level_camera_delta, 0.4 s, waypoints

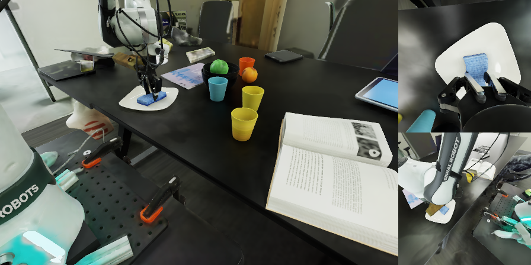R -196 374 764, 1 100 0, -72 1 70, 47. Camera 395, 0 59 81, 100 0 0

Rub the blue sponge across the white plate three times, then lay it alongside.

R522500481500497501460
